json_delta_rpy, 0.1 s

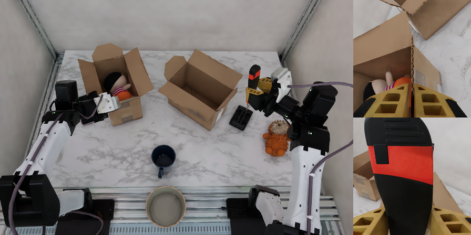R 283 -242 374, 73 67 -17, 68 -73 1, 35. L 334 197 207, 54 -68 -49, -82 -29 -50, 2. Camera -157 6 973, 49 -3 -87, -1 -100 3

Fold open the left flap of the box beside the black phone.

{"right": {"grip": 0.00}, "left": {"position": {"x": 0.1, "y": 0.6, "z": -2.7}, "rotation": {"roll": 0.1, "pitch": 0.2, "yaw": 0.0}, "grip": 0.00}}
